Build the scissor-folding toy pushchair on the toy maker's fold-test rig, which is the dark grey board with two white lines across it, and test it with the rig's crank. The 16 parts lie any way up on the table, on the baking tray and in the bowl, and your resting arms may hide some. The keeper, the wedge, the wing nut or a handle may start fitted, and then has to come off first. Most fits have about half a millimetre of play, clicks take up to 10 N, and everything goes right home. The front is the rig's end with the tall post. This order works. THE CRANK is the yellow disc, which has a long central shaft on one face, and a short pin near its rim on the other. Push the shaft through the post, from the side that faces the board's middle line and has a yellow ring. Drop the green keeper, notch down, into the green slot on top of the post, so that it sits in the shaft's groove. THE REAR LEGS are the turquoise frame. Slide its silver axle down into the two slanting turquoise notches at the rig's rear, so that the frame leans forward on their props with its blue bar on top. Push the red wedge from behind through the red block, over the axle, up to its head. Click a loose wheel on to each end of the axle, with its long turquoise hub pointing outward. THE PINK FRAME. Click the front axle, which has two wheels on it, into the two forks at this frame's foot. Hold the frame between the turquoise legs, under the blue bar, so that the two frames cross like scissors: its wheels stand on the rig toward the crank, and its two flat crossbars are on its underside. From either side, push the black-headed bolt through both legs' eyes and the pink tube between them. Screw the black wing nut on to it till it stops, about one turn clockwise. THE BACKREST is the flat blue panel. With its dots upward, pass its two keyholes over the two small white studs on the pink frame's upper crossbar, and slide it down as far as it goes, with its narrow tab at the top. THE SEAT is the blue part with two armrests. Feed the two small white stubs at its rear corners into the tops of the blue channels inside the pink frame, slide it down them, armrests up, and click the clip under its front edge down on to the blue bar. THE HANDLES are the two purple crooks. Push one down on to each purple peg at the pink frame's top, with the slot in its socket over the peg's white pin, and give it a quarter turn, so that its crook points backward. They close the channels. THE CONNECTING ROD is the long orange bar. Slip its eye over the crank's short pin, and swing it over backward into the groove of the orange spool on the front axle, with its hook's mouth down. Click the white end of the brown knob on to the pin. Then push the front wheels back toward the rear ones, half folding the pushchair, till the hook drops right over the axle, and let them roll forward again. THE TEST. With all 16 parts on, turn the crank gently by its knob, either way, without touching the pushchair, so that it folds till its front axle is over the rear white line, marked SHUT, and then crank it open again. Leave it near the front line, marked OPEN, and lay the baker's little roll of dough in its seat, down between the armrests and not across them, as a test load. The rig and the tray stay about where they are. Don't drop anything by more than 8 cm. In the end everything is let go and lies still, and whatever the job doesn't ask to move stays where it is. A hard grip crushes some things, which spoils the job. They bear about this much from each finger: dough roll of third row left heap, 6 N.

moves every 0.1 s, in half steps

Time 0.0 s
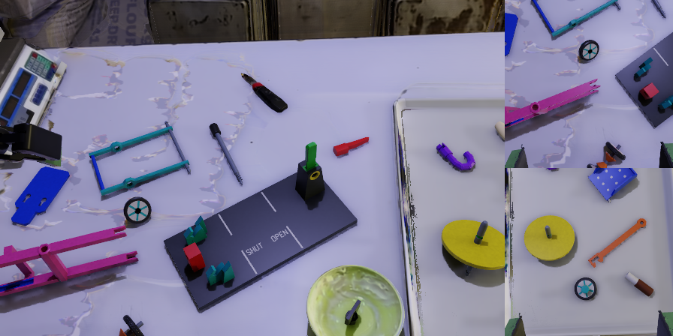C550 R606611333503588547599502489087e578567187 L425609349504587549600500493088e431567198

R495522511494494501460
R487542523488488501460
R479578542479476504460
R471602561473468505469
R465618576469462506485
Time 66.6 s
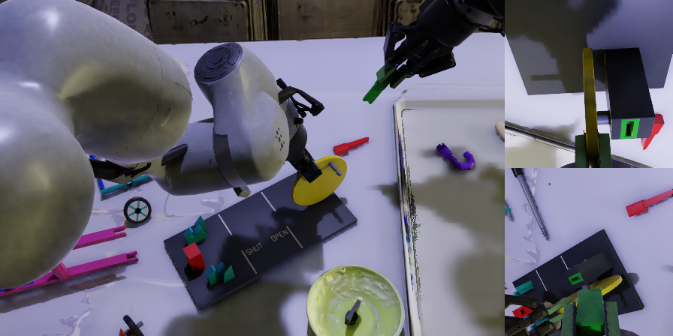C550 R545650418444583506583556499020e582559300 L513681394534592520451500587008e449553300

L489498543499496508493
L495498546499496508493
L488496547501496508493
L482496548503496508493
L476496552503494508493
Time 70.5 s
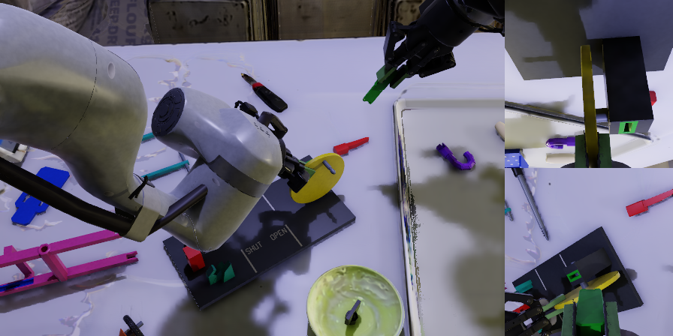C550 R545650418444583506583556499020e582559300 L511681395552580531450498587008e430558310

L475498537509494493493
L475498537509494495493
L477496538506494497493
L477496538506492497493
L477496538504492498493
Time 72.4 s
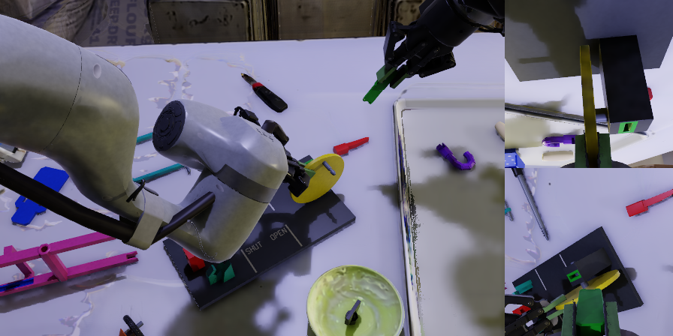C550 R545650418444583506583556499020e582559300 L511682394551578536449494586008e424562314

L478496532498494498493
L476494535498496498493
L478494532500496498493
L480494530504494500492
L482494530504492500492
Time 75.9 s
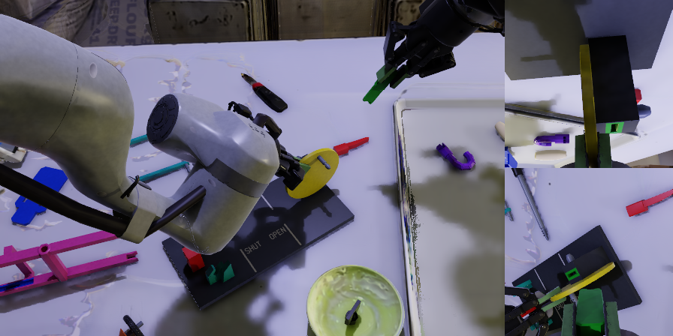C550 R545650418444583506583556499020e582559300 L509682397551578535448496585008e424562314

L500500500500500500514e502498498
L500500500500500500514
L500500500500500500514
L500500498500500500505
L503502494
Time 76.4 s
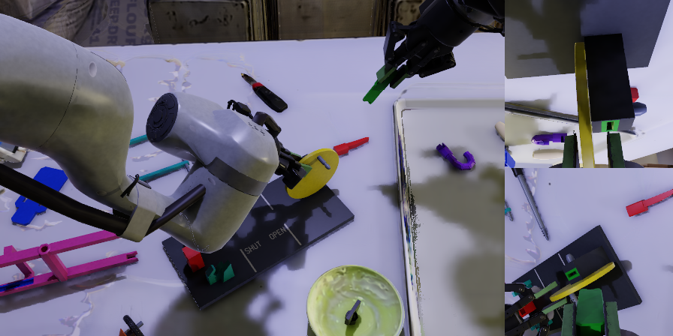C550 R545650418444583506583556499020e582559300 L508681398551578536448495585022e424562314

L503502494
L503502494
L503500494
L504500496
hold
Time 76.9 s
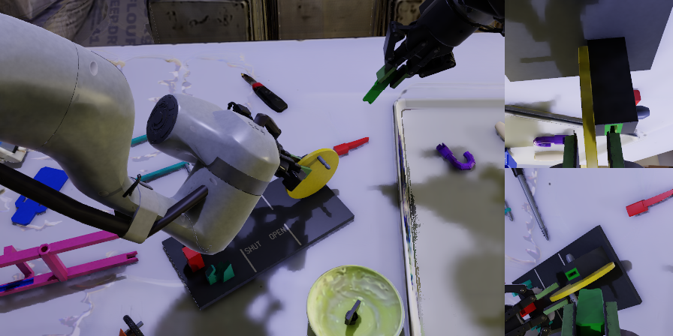C550 R545650418444583506583556499020e582559300 L508682397551578535448495585022e424562314

hold
L489480493
L478464485
L464448478
L454442466
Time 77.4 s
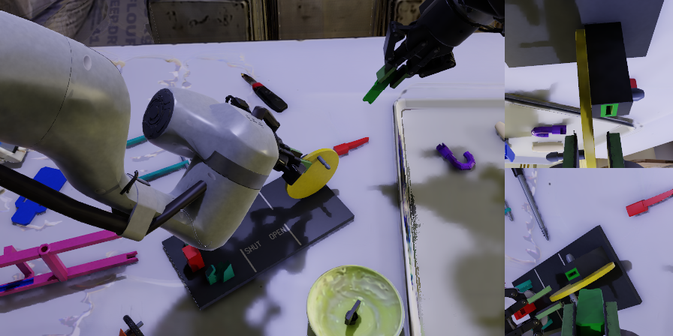C550 R545650418444583506583556499020e582559300 L508676398552577537447495585022e425559311

L456460465
L464482468
L475498473
L486506478
L490508483
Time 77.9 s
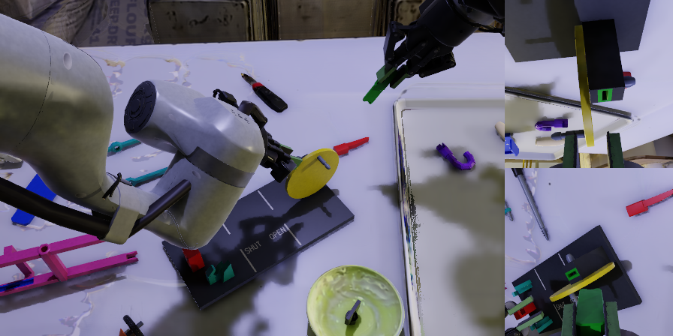C550 R545650418444583506583556499020e582559300 L504672395551578537448494585022e425554303

L491508487
L491504489
L493502493
L496498496
hold
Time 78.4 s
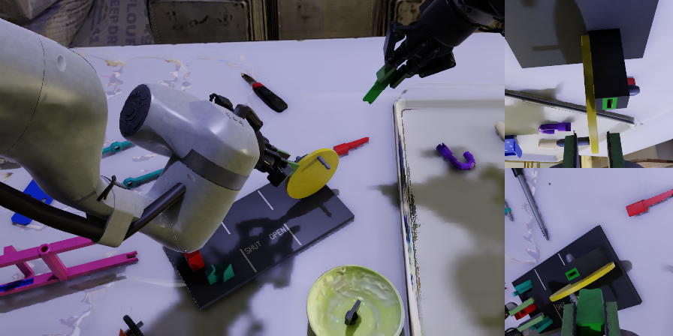C550 R545650418444583506583556499020e582559300 L503673393552578535448496585022e424553303

hold
hold
hold
hold
hold
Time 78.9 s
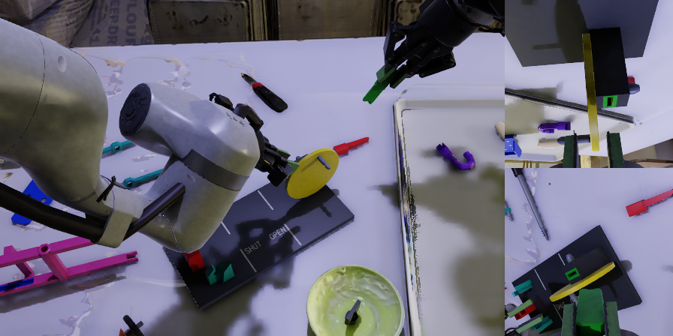C550 R545650418444583506583556499020e582559299 L503672393551578536448496585022e425552301

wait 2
R488480497503494494490 L484482496501504508500
R479460491505490491490 L469460490500506514500
R446450478515478476490 L440428483501510526500
R420444462525468463490 L418398474504512537500
R393468449532460453490 L403376466507514543500
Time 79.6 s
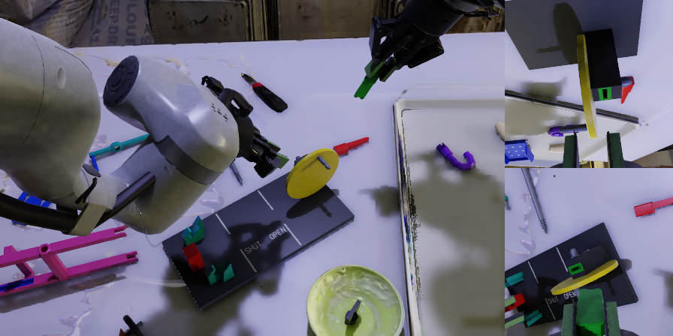C550 R540646417450586505586550510020e579558298 L498667392549581531454494588022e431547291

R382494444536458448490 L398366462509514547500
R388536439536460450490 L394366459509514547500
R401568436534464454490 L394370463509514547500
R422592442531470459490 L397372468507516543500
R438604448527474463490 L403372472507518541500
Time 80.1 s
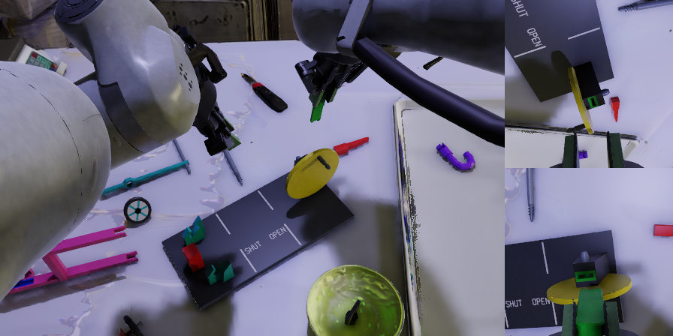C550 R515653409477596515588514545020e568555292 L478642384524593528468480593022e455544254

R459604459521480472490 L420386480506518533500
R469604470516486480490 L437396489507518527500
R486588484511494489490 L470424500506516515500
R499572494509500493490 L491450511505514505500
R504540498506502497490 L506468517506512501500
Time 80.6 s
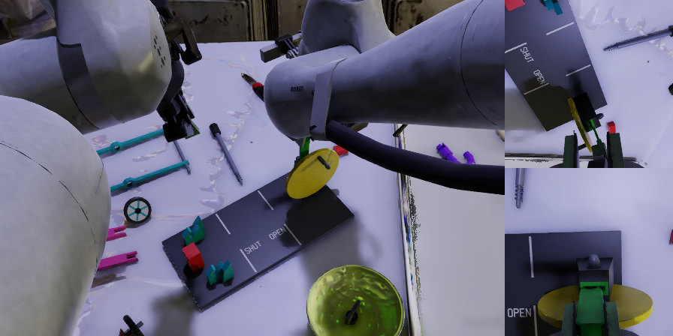C550 R510671404485597519584502554020e563558294 L467630379511595528474475593022e463548242

R504516498506504497490 L510478519504512498500
R502500496506504499490 L510478521504512496500
R500494496506504499490 L510478521504512496500
R500494496506504499490 L510480519504512496500
R501494494506504499490 L510486517502508496500
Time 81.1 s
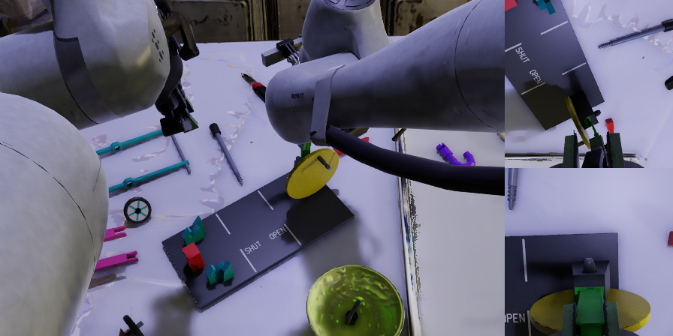C550 R510672405485597520584502554020e563559295 L467628380511595530477473594022e463548242

R501496492 L511494511500506496500
R501496488 L509502507498504496500
R501496488 L507504505
R503492490 L504504502
R503494494
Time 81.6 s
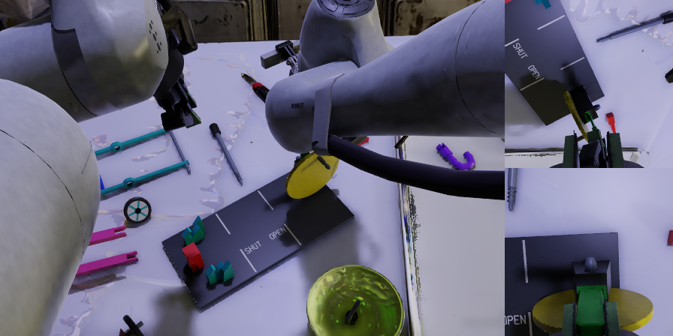C550 R510672404486597522585500553020e563558294 L468627381513595530479473594022e461547244

R502496498
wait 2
R500504504
R500502504
R500502504
R500502504
R500502504
R500502504
R498502502
R498502502
R498502502
R498502502
R498502502
R500506502
R500510500
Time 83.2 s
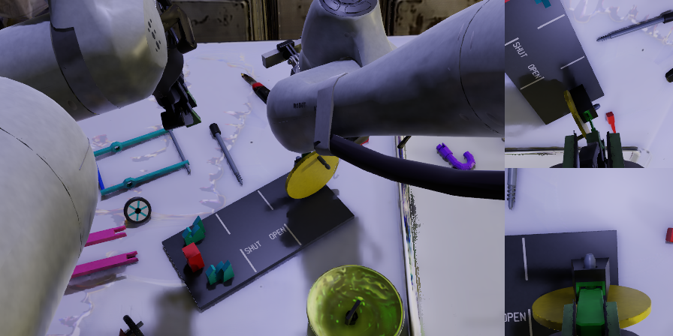C550 R510672404486597522585500553020e563557293 L468627381513595529479474594022e461547244

R500512498
R500514498
R500510498 L500504498
R500506500 L500504498
L500504498
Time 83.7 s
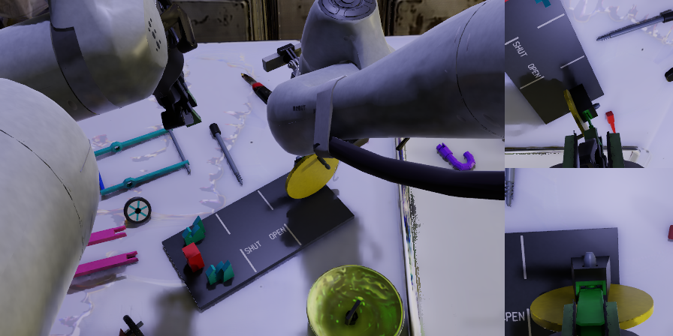C550 R511673403487597521585500553020e563558293 L468627381513595529479474594022e461547244

L500504498
L500504498
hold
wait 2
R500502498
hold
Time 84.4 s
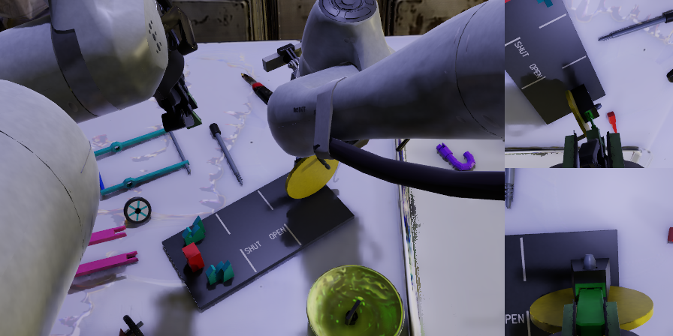C550 R511674404486597522585500553020e563558294 L468627381513595529479474594022e461547244

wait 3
R500506498
R500512498
R500512498
R498516500
R498520500
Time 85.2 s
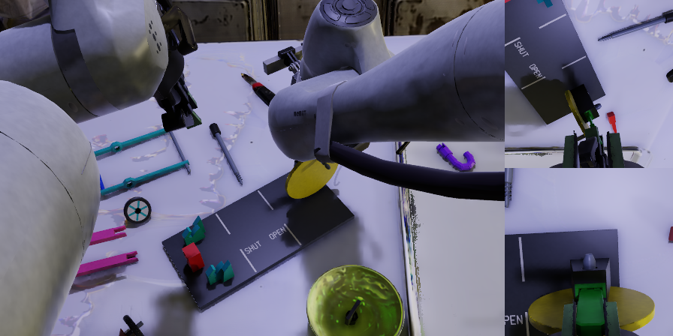C550 R511675404486596522585500552020e563558294 L468627381513595529479474594022e461547243

R498518500
R498520500
R500520500
R500518500
R500514500
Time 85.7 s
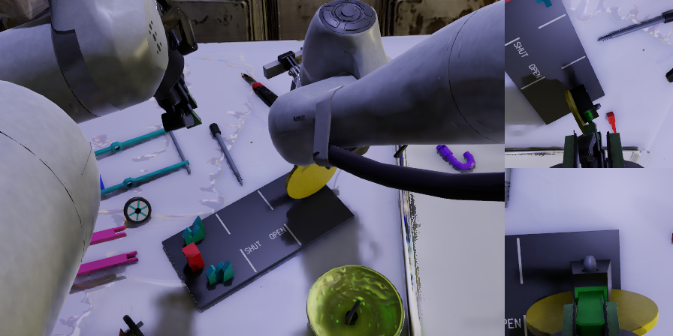C550 R510677404486596523585500552020e562559295 L468627381513595530479474594022e461547243

R500514500
R500514500
R500514500
R500514500
R500514498
R500514498
R500514498
R500508498
R500502498
R500502498500500500514
R500502498500500500514
R500502498500500500514
R500502500500500500506
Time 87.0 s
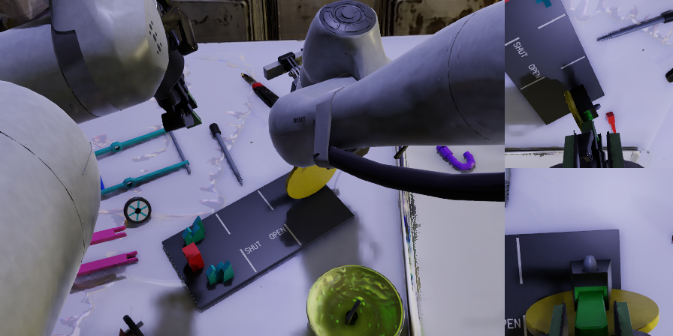C550 R511677403486596523585500552034e562559295 L468627381513595530479473594022e461547243

hold
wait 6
R503476494
R505454491
R510432485
R513418477
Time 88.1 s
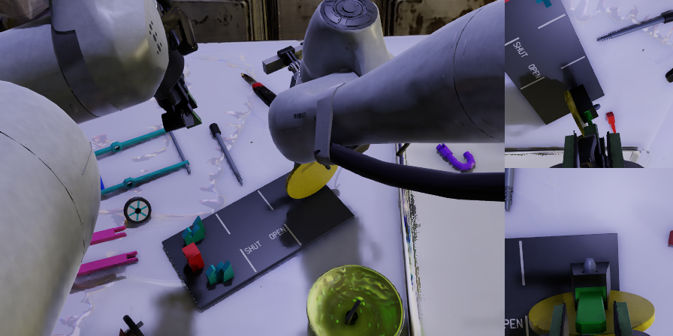C550 R510673404486596524585500553034e563558293 L468627381513595530479473594022e461547243

R515434474
R515458474
R515482476
R513496477
R512500481
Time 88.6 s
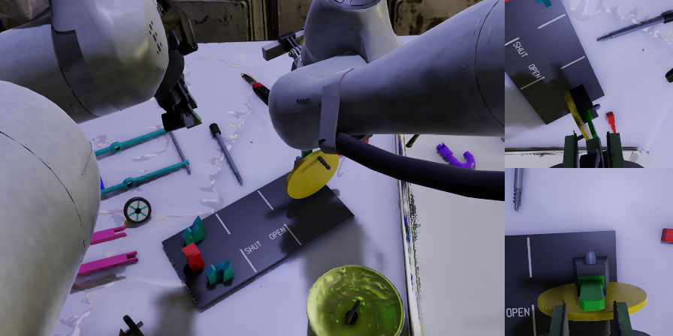C550 R511667403485596524585500553034e564555290 L468627381513595530479473594022e461547243

R512498483
R510496485
R509492489
R507492493
R502496496
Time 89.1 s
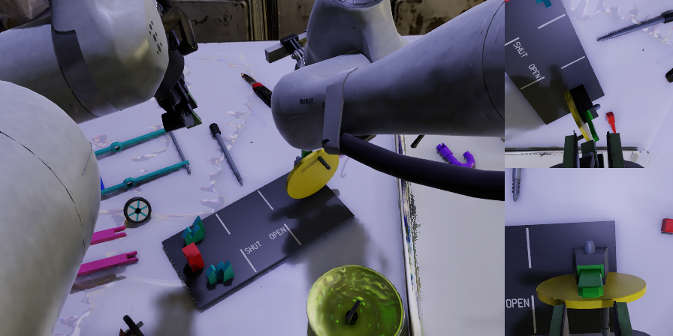C550 R512666401486596523585500553034e565554289 L468627381513595530479473594022e461547243

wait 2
R498504502
R498502504
R498502504
R498502504
R498502504
R498502504
R498502504
R498502504
R500502504
R500502504
R500502504
R498502504
R498502504
R499480508495508507500 L487520511499498494510
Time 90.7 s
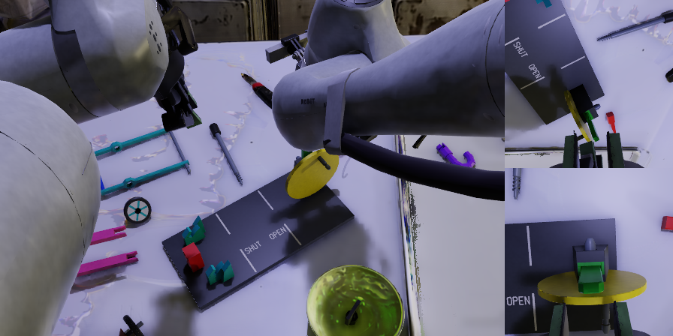C550 R512666400486596522585500552034e566554288 L468627381513595530479473594022e461547244

R501456510488514517500 L476540519499498490510
R504418517478526530500 L456572535498496482509
R506384519471536543500 L440598549495496475500
R506360519468540549500 L428616562493498471500
R502350516468540553500 L426622568492500467500
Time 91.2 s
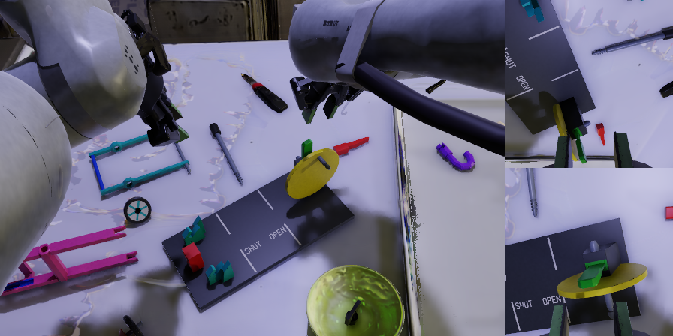C550 R515652404472595514592522532034e570553288 L459640386520593531471476593031e455544253

R498348514465540554500 L429624572494502465500
R492352513465542554500 L435624573494502465500
R488372513470536549500 L439620575496500463500
R485390510475530543500 L442616580496500463500
R481428504482518530500 L440614584498500464500
